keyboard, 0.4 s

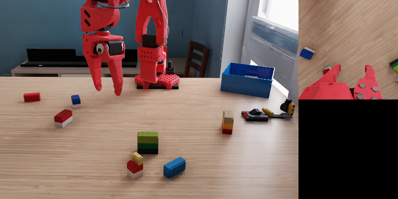R -78 178 472, -5 99 -9, 78 -2 -63, 41. Camera 245, 0 40 92, 100 0 0

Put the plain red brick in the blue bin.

> a106 w45 k1 e25 j2
